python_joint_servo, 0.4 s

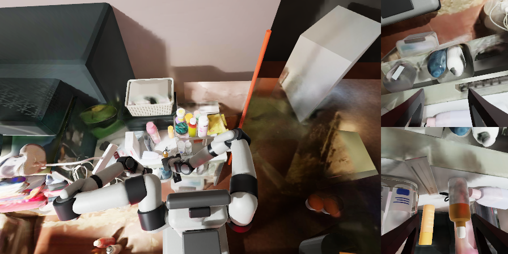R joints -78 5 -113 -103 -58 23 -55, 344 111 86, 57 14 -81, -25 97 0, 60. L joints -32 94 -58 -136 -82 -47 -32, 250 258 88, 7 -2 -100, 23 97 0, 47. Camera -126 28 1225, 51 -3 -86, -8 -100 -1
right.servo_j([-1.369, 0.087, -1.981, -1.804, -1.012, 0.395, -0.953])
right.gripper.move(0.060)
left.servo_j([-0.557, 1.640, -1.004, -2.382, -1.438, -0.812, -0.561])
left.gripper.move(0.047)

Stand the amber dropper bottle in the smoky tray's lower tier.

right.servo_j([-1.348, 0.038, -1.980, -1.726, -1.045, 0.350, -0.904])
left.servo_j([-0.558, 1.640, -1.005, -2.381, -1.438, -0.812, -0.561])
left.gripper.move(0.048)
